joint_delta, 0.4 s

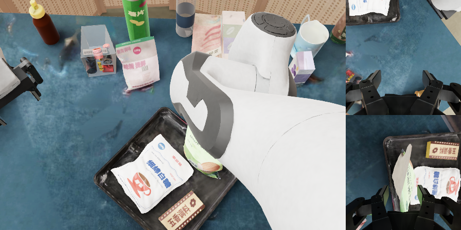R joints -25 -22 48 -157 37 130 81, 319 -95 155, -15 15 -98, -72 66 21, 50. L joints 1 -45 9 -160 7 115 92, 300 308 282, -1 1 -100, -74 68 1, 70. Camera 41 -11 853, 41 2 -91, 5 -100 0

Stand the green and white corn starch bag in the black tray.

R499493498503496490503499 L500500500500500500500499
